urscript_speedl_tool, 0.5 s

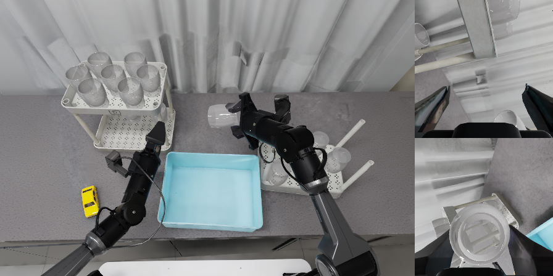R 69 561 415, -49 55 67, 24 83 -51, 62. L -138 597 377, 21 1 98, 23 -97 -4, 93. Camera 852, 0 85 52, 100 0 0

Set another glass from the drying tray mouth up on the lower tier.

speedl(in_tool([-0.037, 0.043, 0.058, 0.01, -0.13, 0.50]), a=5) # right
rq_move(124) # right
speedl(in_tool([-0.065, 0.068, 0.023, 0.02, -0.18, -0.39]), a=5) # left
rq_move(15) # left
